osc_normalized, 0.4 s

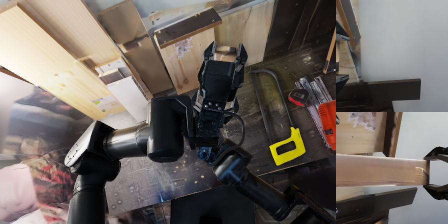R 503 -25 255, 95 -19 27, -20 -98 1, 107. L 541 -40 428, 96 -20 -20, -21 -98 0, 52. Camera 306 -3 852, 19 22 -96, 4 -98 -22

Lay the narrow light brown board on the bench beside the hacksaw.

[0.019, 0.002, 0.009, 0.000, -0.004, -0.002, -1.00, 0.003, -0.014, -0.017, 0.000, 0.000, 0.000, 0.79]
